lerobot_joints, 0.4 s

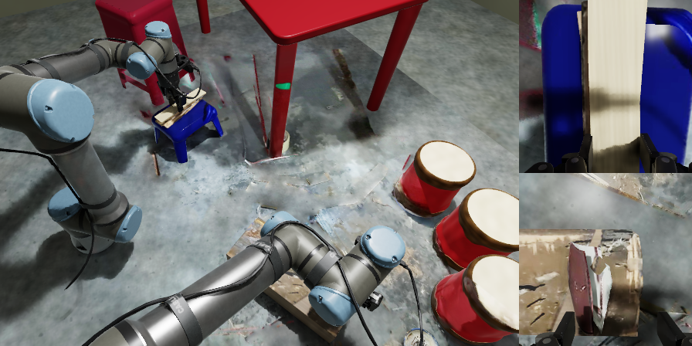R joints -77 -101 -98 -72 91 -11, 563 -306 188, 0 0 -100, 41 -91 0, 76. L joints -44 -94 -105 -71 91 -334, 438 574 191, 0 0 -100, 35 -94 0, 44. Camera 260 -400 1034, 29 51 -81, 87 -49 0
{"right_j1.pos": -76.7, "right_j2.pos": -101.1, "right_j3.pos": -98.2, "right_j4.pos": -72.1, "right_j5.pos": 90.6, "right_j6.pos": -10.9, "right_grip.pos": 87, "left_j1.pos": -43.9, "left_j2.pos": -94.4, "left_j3.pos": -105.4, "left_j4.pos": -71.2, "left_j5.pos": 91.3, "left_j6.pos": -334.4, "left_grip.pos": 51}

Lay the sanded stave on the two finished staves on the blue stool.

{"right_j1.pos": -76.7, "right_j2.pos": -101.1, "right_j3.pos": -98.2, "right_j4.pos": -72.1, "right_j5.pos": 90.6, "right_j6.pos": -10.9, "right_grip.pos": 86, "left_j1.pos": -43.3, "left_j2.pos": -94.7, "left_j3.pos": -105.7, "left_j4.pos": -70.6, "left_j5.pos": 91.3, "left_j6.pos": -334.9, "left_grip.pos": 4}
